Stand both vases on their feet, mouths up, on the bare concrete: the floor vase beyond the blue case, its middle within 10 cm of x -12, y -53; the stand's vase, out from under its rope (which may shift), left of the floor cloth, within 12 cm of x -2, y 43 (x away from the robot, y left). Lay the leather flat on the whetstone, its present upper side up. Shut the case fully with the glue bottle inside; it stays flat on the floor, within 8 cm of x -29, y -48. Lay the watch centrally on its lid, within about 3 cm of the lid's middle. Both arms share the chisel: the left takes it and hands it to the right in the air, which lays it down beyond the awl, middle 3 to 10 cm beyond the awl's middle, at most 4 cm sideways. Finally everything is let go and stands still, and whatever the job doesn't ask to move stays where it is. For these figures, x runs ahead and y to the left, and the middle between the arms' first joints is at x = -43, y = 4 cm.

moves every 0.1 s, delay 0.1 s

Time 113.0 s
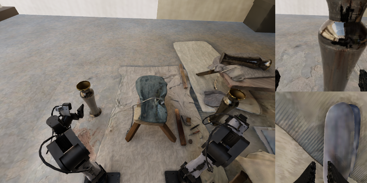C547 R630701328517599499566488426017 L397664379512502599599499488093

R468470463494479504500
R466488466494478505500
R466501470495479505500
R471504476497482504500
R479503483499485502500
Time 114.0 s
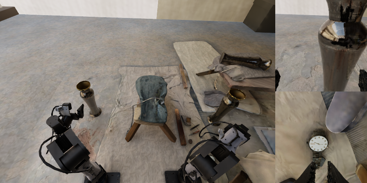C547 R614699310507599492588490454017 L397664379512502599599499488093

R496498499503495497500
R497498499504495497500
R497498499504495497500
R500496502504496496500
R503495504504497496500
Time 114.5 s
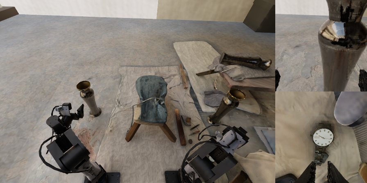C547 R611701307505599491591491459017 L397664379512502599599499488093

R504494505505498495500
R504494505505499495500
R504494505505499495500
R504494505504499495500
R504494505504499496500
R504494505504499496500
R504494505505499496500
R504494505505499496500
R504494505504499495500
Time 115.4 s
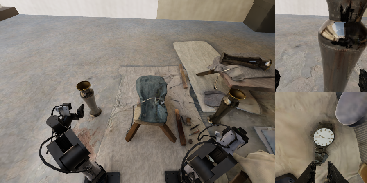C547 R611701307505599491591491460017 L397664379512502599599499488093

R504494504504500495500
R504494504504500495500
R511493514505506493495
R518492525505513491495
R525490533505520489493
R530489539505523488495
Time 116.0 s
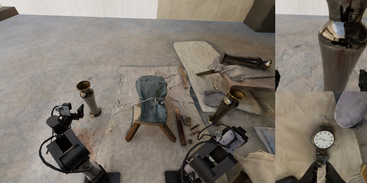C547 R611701309506599491589491456012 L397664379512502599599499488093

R534487539505525487495
R534487535505525487495
R528488526505519488500
R526490521504515489500
R525491519504511491500
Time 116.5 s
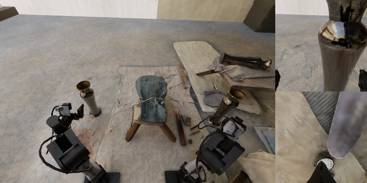C547 R619701320510599491576487437000 L397664379512502599599499488093

R527492521503509491500
R523491518503507491500
R521491515503505492500
R520491513503503492500
R521491514503502493500
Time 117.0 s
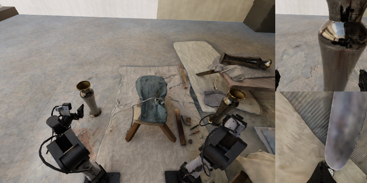C547 R623702324512599490571485431000 L397664379512502599599499488093

R521492513503502493500
R521492513503502493500
R521492512503502493500
R519491511503502493500
R517490509503502493500
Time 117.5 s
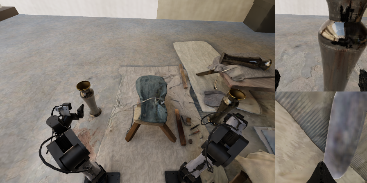C547 R626703326512599490571485431000 L397664379512502599599499488093

R515490508503502493500
R514490508503502493500
R514490508503502493500
R514490507503502493500
R514490507503502493500
R514490507503502493500
R513490507503502493500
R513490507503502493500
R512491506503502494500
R510491505503502495500
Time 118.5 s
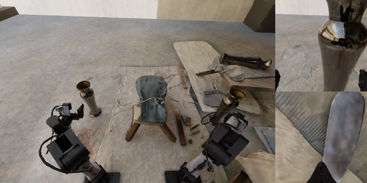C547 R627702327513599491570484431000 L397664379512502599599499488093

R510491505502502495500
R509491506502501495500
R509492506502501495500
R508493504502502496500
R508493504502502496500
R508493504502502496500
R508493505502502496500
R508493505502502496500
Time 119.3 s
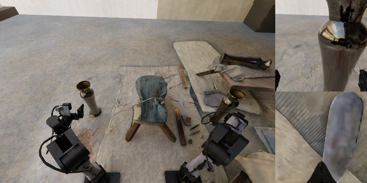C547 R628702328514599491570484431000 L397664379512502599599499488093

R507493504502501496500
R506495503501501497500
R506495503501501497500
R506495503501501497500
R506495502501501497500
R505496502501501497500
R504496502501501497500
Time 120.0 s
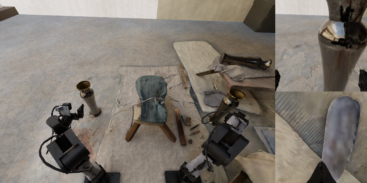C547 R629701328515598492569483430000 L397664379512502599599499488093

R504497502
R504497502
R503497502
R503497501
R503497501
R503497501
R503497502
R503497502
R502497501
R502497501
R502497501
R502497501
R502497501
R506502500496501500500
R510506498490502501500
R513511496486503502500
R508516492482503504500
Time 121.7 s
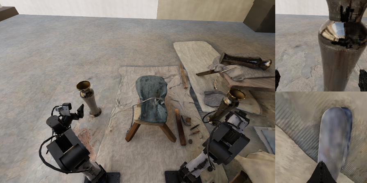C547 R633701329518598489567479429000 L397664379512502599599499488093

R502516488485502505500
R500514486488501504500
R499513484492500503500
R500514484494500503500
R501517485496500503500
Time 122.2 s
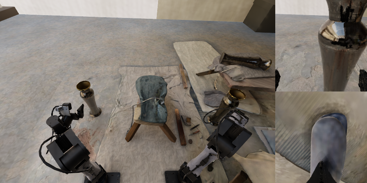C547 R637706328517596477566472430000 L397664379512502599599499488093

R502521484496499504500
R499520485496499504500
R497519487496498504500
R496518489496497504500
R497518489497497504500
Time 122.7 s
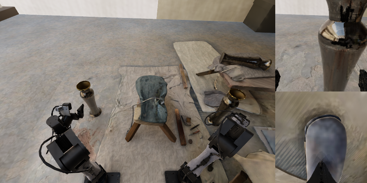C547 R639709326517596476564471429000 L397664379512502599599499488093

R496516490496497504500
R495516490496497504500
R495517491497497504500
R494519490497497504500
R493518490496497505500
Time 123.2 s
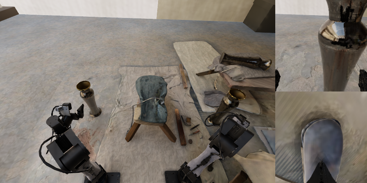C547 R640711325518596476564471429000 L397664379512502599599499488093

R493518489496498505500
R493518489496498505500
R492518489496498505500
R493518489496498505500
R493518489496498505500
R492518489496498505500
R492518489496498505500
R493518489496498505500
R493518489496498505500
R493518489496498505500
R492518489496498505500
R492518489496498505500
R500500500500500500500
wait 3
R499480502500499500530
R496460504501498500530
R490442501502496501519
R480432493502494502500
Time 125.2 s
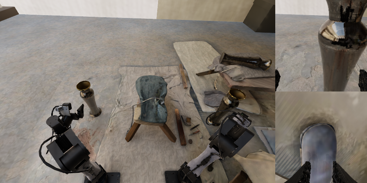C547 R643706327520595478564470429029 L397664379512502599599499488093

R468430485502491504500
R462433480502488505500
R456449475502484507500
R452462473502482509500
R456476475502483509500
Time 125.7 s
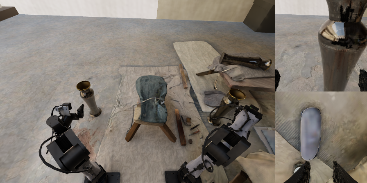C547 R637681323526595486569471434029 L397664379512502599599499488093

R456502476501482512500
R456523478500481514500
R459531481500482514500
R467533487502484511500
R473532493504485508500
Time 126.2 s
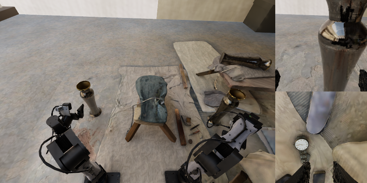C547 R623683313517598488582479446029 L397664379512502599599499488093

R477532495505487506500
R483523498505489504500
R487519500505491503500
R489517501505492502500
R488518500504493503500
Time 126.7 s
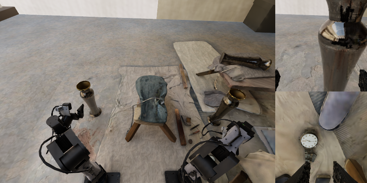C547 R617694310513599490588484455029 L397664379512502599599499488093

R487516499504494503500
R489513500504495502500
R489511500504495502500
R490510501504495502500
R489510500504495503500
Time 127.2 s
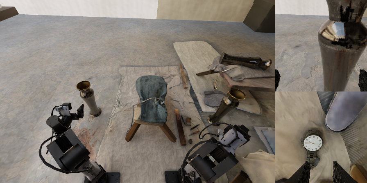C547 R615699309512599491590486458029 L397664379512502599599499488093

R489510500504495503500
R489509500504496503500
R490506501503496502500
R491504501503497502500
R491502501503497502500
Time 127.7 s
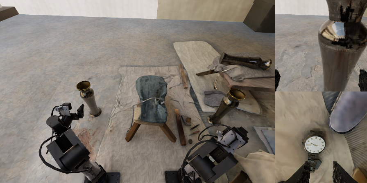C547 R615702308511599492590487459029 L397664379512502599599499488093

R491502501503497502500
R490502501503497502500
R490503501503497503500
R490503501503497503500
R490503501503497503500
R490503500502497503500
R490503500502497503500
R490503500502497503500
R490503500502497503500
R490503500502497503500
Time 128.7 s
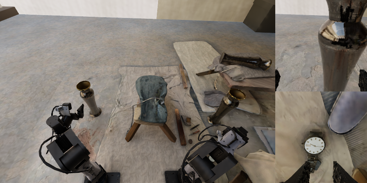C547 R615701308511599493591487460029 L397664379512502599599499488093

R491502500502497502500
R494501501502498502500
R496500501
R497501500
R498501499
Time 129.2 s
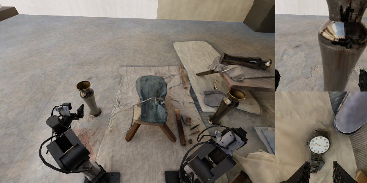C547 R613702309510599495592489462029 L397664379512502599599499488093

R498501499
R498501499
R498501500
R498501500
R498501500
R498501500
R498501500
R498500500
R498509499500500501528
R499517498500500501528
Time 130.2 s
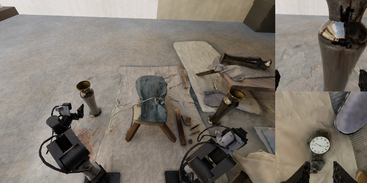C547 R613702309510599495592489462036 L397664379512502599599499488093

R500525498500500500515
R503527499
R506527501
R508525502
R509520503
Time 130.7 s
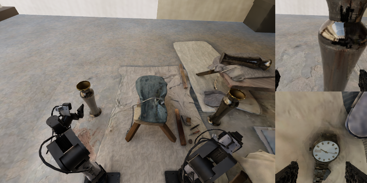C547 R611711307508599495592490462057 L397664379512502599599499488093

R508517502
R507515502
R505514501
R504514501
R504513501
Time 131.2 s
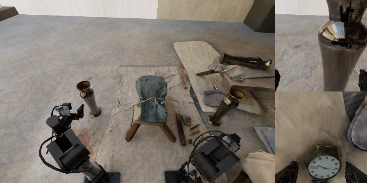C547 R613716308510599495592489462057 L397664379512502599599499488093

R503510500
R501506500
R501504500
R501504500
R501504499
R501504500
R502504500
R502504500
R502504500
R502504500
R502504500
R501504500
R501504500
R501504500
R501504500
R501504500
R501504500499500501495
R501504499499500501495
R502504499499500501492
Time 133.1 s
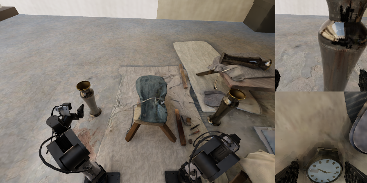C547 R612717308509599496592490462054 L397664379512502599599499488093

R503503499499501500492
R503503499499501500492
R504503498498501499492
R504503498498501499492
R503503498498501499492
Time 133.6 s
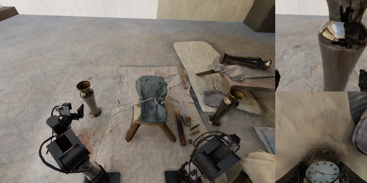C547 R612717308508600497592491462041 L397664379512502599599499488093

R503503498498501499492
R503503498498501499495
R503503497498501500495
R503503498498501499506
R503503498
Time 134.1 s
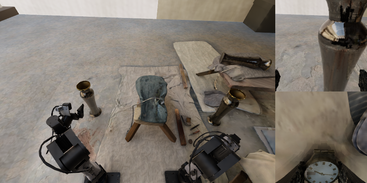C547 R612717308508600497592491462040 L397664379512502599599499488093

R503502498
R503503498
R502486501
R500470504
R505458512498503499500
R508450518498505499500
R513458524498509499500
R514471524497513502500
R512485520496514504500
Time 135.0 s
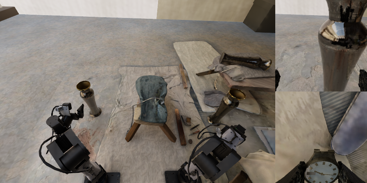C547 R618704317512599499591489460040 L397664379512502599599499488093

R518490515496515503500
R526489513497516501500
R523489509497513500500
R527493504497513500500
R530496498497514501500
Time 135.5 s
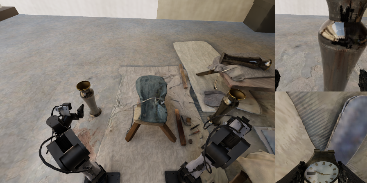C547 R628703325509600497585491448040 L397664379512502599599499488093

R528496496497512501500
R527498495497512500500
R522498496497510500500
R519497497497509500500
R514500495497507500500
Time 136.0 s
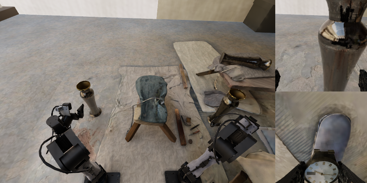C547 R639705326507600495578491438040 L397664379512502599599499488093

R508503493497506500500
R505504493498505500500
R504505495498504499500
R504506495498503499500
R502508496498503499500
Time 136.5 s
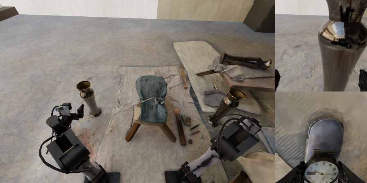C547 R641707325507600495576491436040 L397664379512502599599499488093

R501510495498503500500
R500511494498503500500
R501508495498503500500
R501505495498503500500
R501503496498502499500
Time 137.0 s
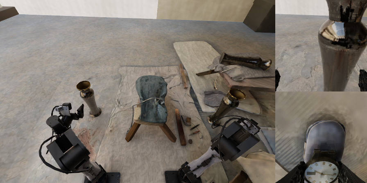C547 R641710325507600494576491436040 L397664379512502599599499488093

R500502496498502499500
R500501496498502500500
R500500496498502500500
R501499496498502500500
R501499496498502500500
R501499496498502500500
R501499496498502500500
R501499496498502500500
R500499497498502500500
R500499497
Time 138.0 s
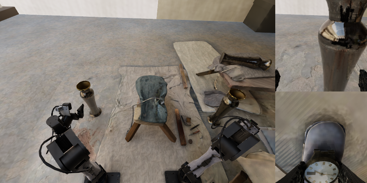C547 R641711325507600494576491435040 L397664379512502599599499488093

R500499498
R500499498
R500499498
R500499498
R500499498
R500499498
R500499498
R500499498
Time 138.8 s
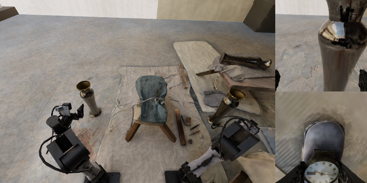C547 R641711324507600494575491434040 L397664379512502599599499488093

R500499498
hold
hold
hold
hold
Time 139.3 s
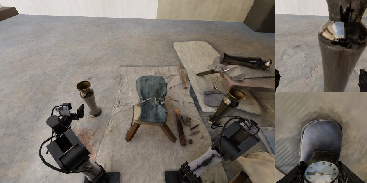C547 R642711324507599492575489434040 L397664379512502599599499488093

hold
R499499501501500500519
R499499502501500500519
R500499502501500500512
R500499502
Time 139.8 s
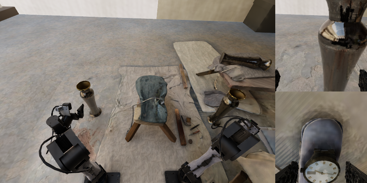C547 R641711323507599492575490434057 L397664379512502599599499488093

R500499502
R500499502
R501499502
R501499502
R500488503
R499477504
R495467505
R489462506
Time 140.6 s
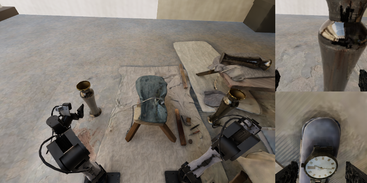C547 R642708324506599492574490434057 L397664379512502599599499488093

R473458508
R461452511
R452448515502499497500
R448449515
R462465508
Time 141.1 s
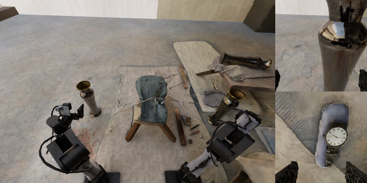C547 R632694327507599492575490434057 L397664379512502599599499488093

R477480502
R490490500
R495492501
R497493502
R498492502
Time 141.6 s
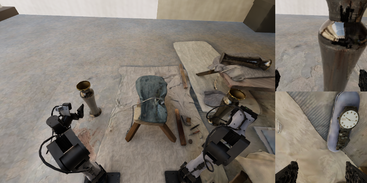C547 R625689328505599491574490434057 L397664379512502599599499488093

R498493503502499498500
R498493503502499498500
R498492503502499498500
R498493503502499498500
R499493503502499498500
R498493503502499498500
R499493503503499498500
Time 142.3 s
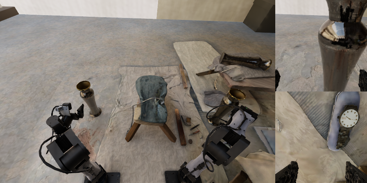C547 R625689327505599490574490433057 L397664379512502599599499488093

R499494503503499497500
R499494503503499497500
R498494504502499498500
R499494503502499498500
R499494503503499497500
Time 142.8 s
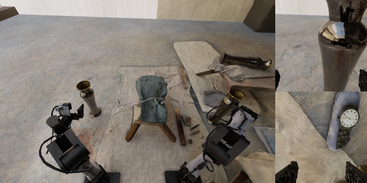C547 R625689327505599490574490433057 L397664379512502599599499488093

R499494503503499497500
R499494503503499497500
R499494503502499497500
R499494503503499497500
R499494503502499498500
